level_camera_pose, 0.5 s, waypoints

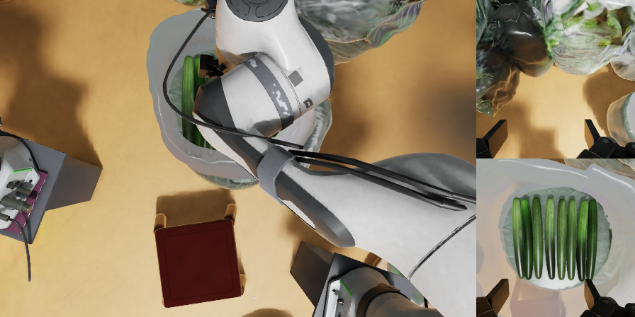R 41 726 186, 0 100 -1, 100 0 -1, 88. L -453 543 361, 14 89 44, 94 2 -33, 88. Camera 1431, 6 100 3, 100 -6 0
R510681297500600499600500499088 L387636340514589544594502467088

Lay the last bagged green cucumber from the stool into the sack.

done
